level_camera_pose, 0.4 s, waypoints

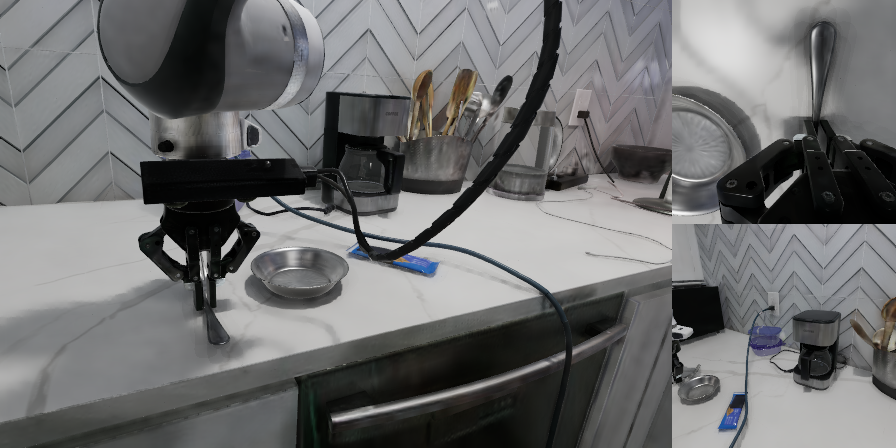R -141 244 429, 0 100 0, -90 0 -44, 6. Camera 262, 2 32 95, 100 -6 0
R465561357500600500410500456006

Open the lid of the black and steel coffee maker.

R464562357500600500410500457024
